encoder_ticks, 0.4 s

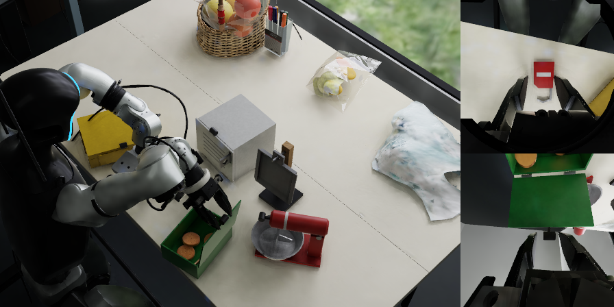R joints -143 -62 140 -44 12 65 71, 235 -251 174, 17 -62 -76, 96 27 -1, 36. L joints -91 38 -99 9 -12 -25 -66, 209 31 16, -33 -7 -94, -20 98 -1, 43. Camera -203 -794 1200, 42 49 -76, 77 -64 0
417,1344,3644,1547,2179,2793,2855,36,1014,2483,926,2155,1913,1759,1298,43

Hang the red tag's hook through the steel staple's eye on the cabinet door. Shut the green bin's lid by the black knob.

417,1343,3645,1549,2177,2789,2854,5,1019,2485,922,2153,1916,1764,1298,22
